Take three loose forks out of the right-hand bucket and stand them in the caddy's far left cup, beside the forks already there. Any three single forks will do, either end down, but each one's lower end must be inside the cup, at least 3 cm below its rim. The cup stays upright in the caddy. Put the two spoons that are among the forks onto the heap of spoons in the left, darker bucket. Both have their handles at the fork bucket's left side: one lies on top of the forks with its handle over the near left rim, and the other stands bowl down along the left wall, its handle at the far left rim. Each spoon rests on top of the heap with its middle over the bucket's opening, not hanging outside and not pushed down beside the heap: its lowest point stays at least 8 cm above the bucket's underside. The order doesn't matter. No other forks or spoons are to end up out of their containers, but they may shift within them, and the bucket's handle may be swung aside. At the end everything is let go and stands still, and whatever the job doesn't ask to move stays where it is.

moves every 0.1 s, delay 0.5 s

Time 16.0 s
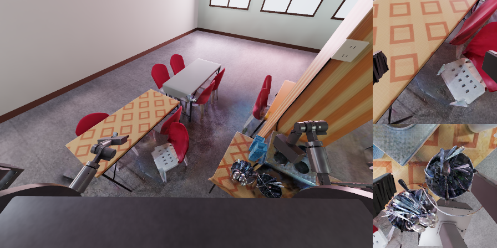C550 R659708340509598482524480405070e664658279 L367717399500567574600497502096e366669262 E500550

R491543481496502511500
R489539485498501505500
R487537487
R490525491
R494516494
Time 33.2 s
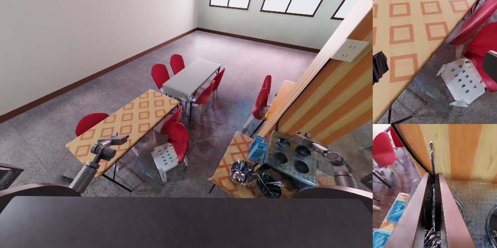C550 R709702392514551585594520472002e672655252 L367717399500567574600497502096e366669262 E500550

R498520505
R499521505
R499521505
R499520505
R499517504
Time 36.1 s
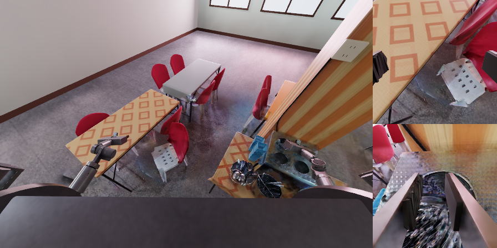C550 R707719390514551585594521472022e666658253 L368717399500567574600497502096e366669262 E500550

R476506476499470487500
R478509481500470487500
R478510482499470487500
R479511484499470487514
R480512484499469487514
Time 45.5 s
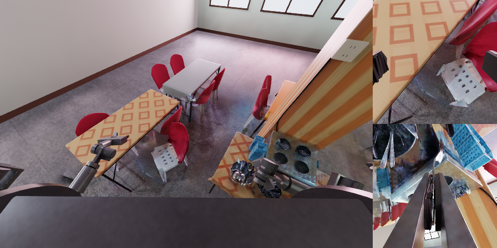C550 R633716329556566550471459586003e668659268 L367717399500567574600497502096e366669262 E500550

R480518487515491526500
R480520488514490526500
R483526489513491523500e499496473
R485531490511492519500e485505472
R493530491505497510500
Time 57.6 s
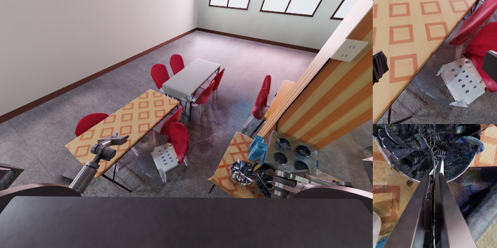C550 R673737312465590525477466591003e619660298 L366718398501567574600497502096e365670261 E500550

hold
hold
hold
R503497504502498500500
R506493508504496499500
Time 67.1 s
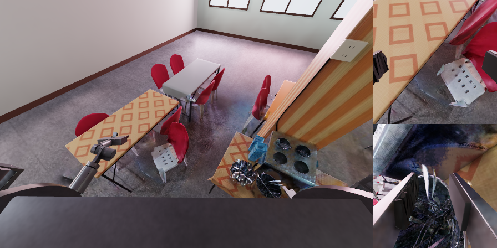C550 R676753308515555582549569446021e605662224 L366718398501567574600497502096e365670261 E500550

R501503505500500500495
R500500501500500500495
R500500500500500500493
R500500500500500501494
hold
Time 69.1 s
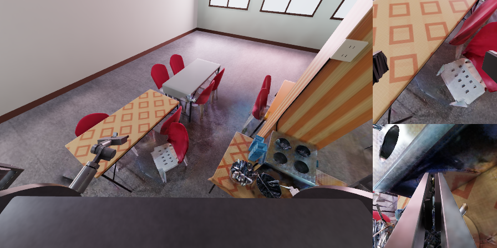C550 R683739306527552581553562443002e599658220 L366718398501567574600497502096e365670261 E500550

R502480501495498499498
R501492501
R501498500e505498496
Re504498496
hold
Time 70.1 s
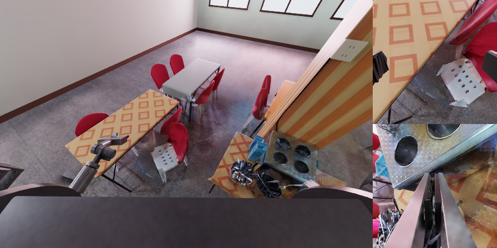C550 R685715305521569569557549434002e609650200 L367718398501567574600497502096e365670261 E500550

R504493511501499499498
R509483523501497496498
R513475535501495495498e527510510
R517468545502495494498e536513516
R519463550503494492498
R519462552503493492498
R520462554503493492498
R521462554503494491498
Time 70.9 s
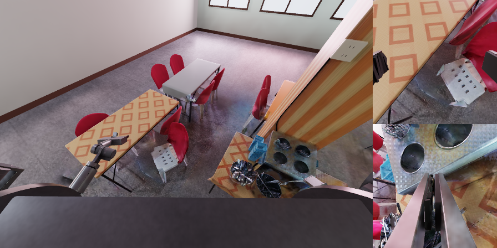C550 R688709314521567571561548437002e616653204 L367718398501567574600497502096e365670261 E500550

R521462554503494491498
R520463554503494490498
R520464554504494490498
R520465555504494490498e541498541
R520467555503495489498e539495541
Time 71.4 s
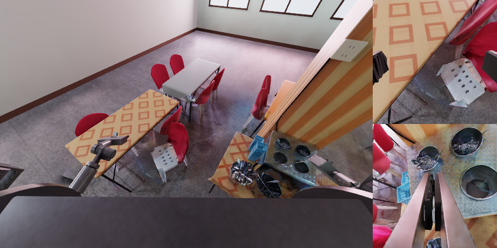C550 R699689342522560577575540447002e637660220 L367718398501567574600497502096e365670261 E500550

R517477550503495491498
R514488545503495492498
R507511530501497495498
R500531517
R497534510
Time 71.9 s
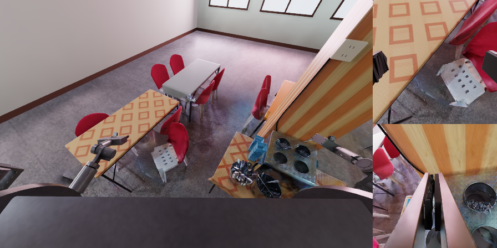C550 R710671371524552582587527458002e655662241 L367718398501567574600497502096e365670261 E500550

R496530506
R496526504
R496525504
R497524504
R497524504
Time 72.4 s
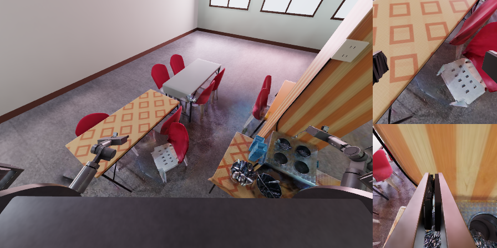C550 R714678386524548585590521463002e660662252 L367718398501567574600497502096e365670261 E500550

R497524504
R497524504
R497523504
R498522504
R498522504
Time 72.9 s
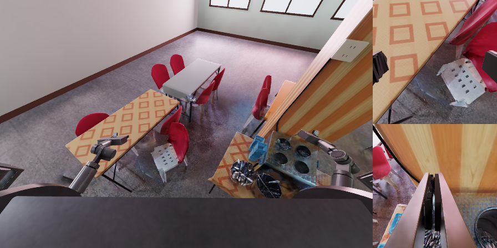C550 R712691389524548585590521463002e657663253 L367718398501567574600497502096e365670261 E500550

R498521504
R498522504
R499522505
R499521505
R499521505
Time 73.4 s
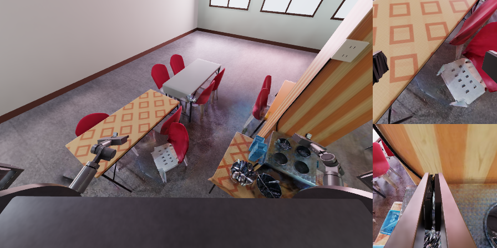C550 R711704391524548585590521463002e656664255 L367718398501567574600497502096e365670261 E500550

R498518504
R498514503
R499508502
hold
hold
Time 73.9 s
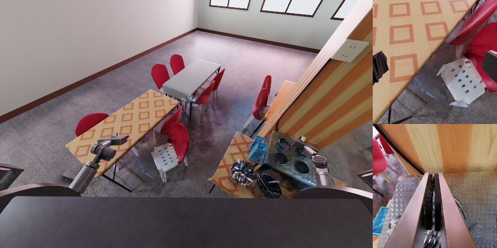C550 R711716393524548585590521463002e656664258 L367718398501567574600497502096e365670261 E500550

hold
R500500500501500499521
R500500500501500499520
R500500500500500500507
hold
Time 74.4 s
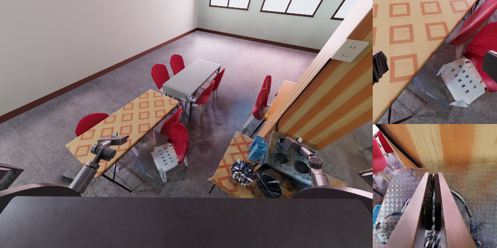C550 R710719394524548585590522463002e655664260 L367718398501567574600497502096e365670261 E500550

hold
hold
hold
hold
hold
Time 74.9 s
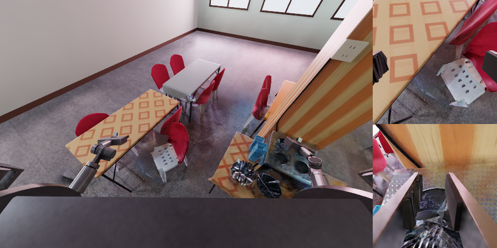C550 R710719394524547585590521463023e655664260 L367718398501567574600497502096e365670261 E500550

hold
R498497495
R497494490
R495488483499500501500
R493483477
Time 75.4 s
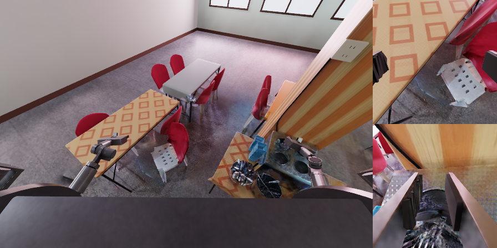C550 R711719394524547585590521463023e655664258 L367718398501567574600497502096e365670261 E500550

R493480476
R491479477
R488472475
R486467472
R486468474
R487470476
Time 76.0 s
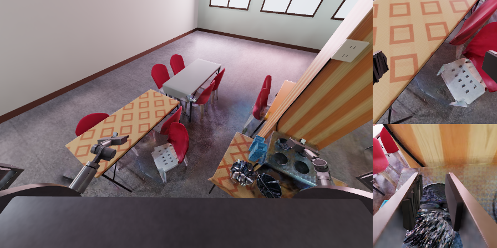C550 R707711385523548585590521463023e653664248 L367718398501567574600497502096e365670261 E500550

R491478483
R495487490
R498495495
hold
hold
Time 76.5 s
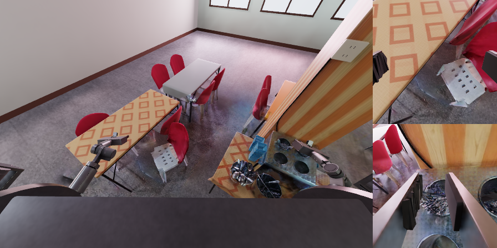C550 R700695372523548585590521463023e647664236 L367718398501567574600497502096e365670261 E500550

hold
hold
hold
hold
hold
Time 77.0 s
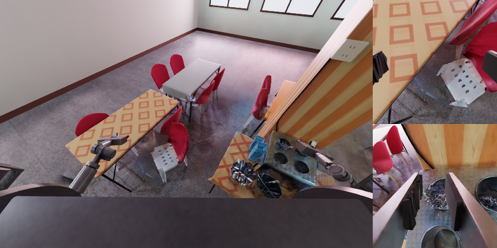C550 R698692369524548585590521463023e645663232 L367718398501567574600497502096e365670261 E500550

hold
hold
hold
hold
hold
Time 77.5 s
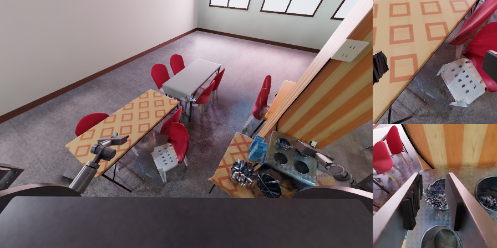C550 R698692369524548585590521463023e645663232 L367718398501567574600497502096e365670261 E500550

hold
hold
hold
hold
hold
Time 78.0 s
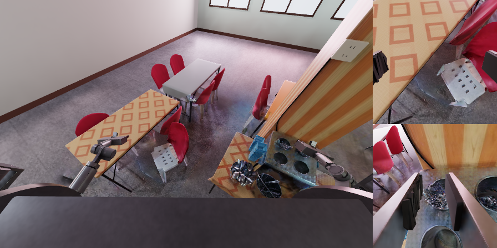C550 R698692369524548585590521463023e645663232 L367718398501567574600497502096e365670261 E500550

done
